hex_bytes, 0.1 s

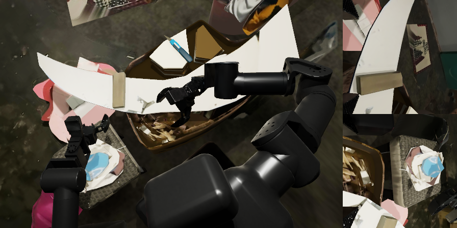R -39 1000 210, -60 71 -36, -51 0 86, 82. L -331 1007 226, -3 62 79, 100 -2 6, 82. Camera 1142, 0 98 22, 100 0 0

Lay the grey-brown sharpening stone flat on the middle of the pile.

7CF8067E980080080000088B8C58EB7ED7DC7FF000
